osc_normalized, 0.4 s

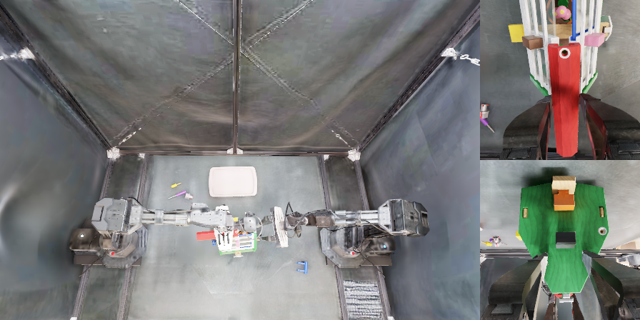R 22 -98 114, -7 70 -71, -100 -10 0, 37. L 7 48 167, 0 0 -100, -99 -11 0, 29. Camera -208 8 1243, 44 -2 -90, 0 -100 3

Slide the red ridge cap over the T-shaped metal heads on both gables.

[0.000, 0.000, 0.000, 0.000, 0.000, 0.000, -0.21, 0.012, -0.131, 0.002, 0.000, 0.000, 0.000, 1.00]
